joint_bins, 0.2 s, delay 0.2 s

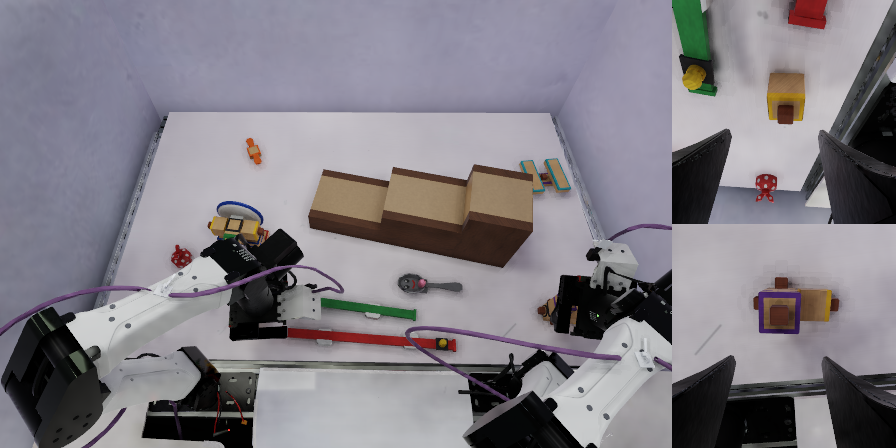R joints -54 42 36 -60 -24 -43, 122 -396 96, 55 -6 -83, -11 -99 1, 69. L joints -44 69 43 -62 -2 44, 132 224 65, 3 0 -100, -100 -6 -3, 70. Camera -110 32 836, 51 2 -86, 1 -100 -2

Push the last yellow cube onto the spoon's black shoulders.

128 127 128 128 129 130 219 127 128 128 128 128 127 217
